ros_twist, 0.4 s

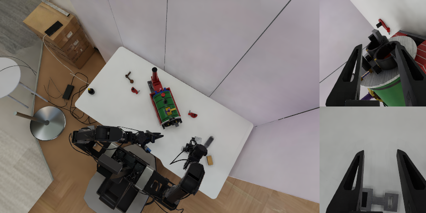R 364 -301 71, 64 20 -74, 30 -95 0, 37. L 283 -87 103, 62 -66 -42, 11 61 -79, 39. Camera 165 -159 1323, 22 14 -97, 53 -85 0

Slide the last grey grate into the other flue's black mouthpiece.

right_twist: {linear: {x: -0.059, y: -0.169, z: -0.033}, angular: {x: 0.00, y: 0.02, z: -0.89}}
right_gripper: {position: 0.037}
left_twist: {linear: {x: 0.000, y: 0.000, z: 0.000}, angular: {x: 0.00, y: 0.00, z: 0.00}}
left_gripper: {position: 0.040}
